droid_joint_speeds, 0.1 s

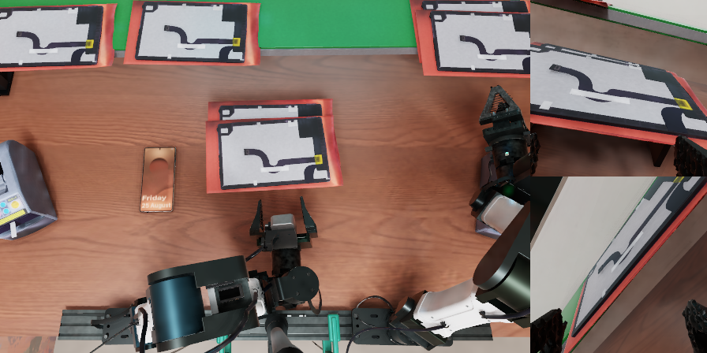R joints -34 101 39 60 -34 51, 425 -437 221, 100 -3 -2, -3 -63 -77, 75. L joints -78 112 28 73 -79 -22, 234 -6 132, 100 5 -4, 5 -98 19, 80. Camera 24 29 910, 33 0 -94, 1 -100 0

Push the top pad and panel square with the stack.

[0.00, 0.00, 0.00, 0.00, 0.00, 0.00, 0.22, -0.05, 0.01, -0.02, 0.07, -0.05, 0.05, 0.16]
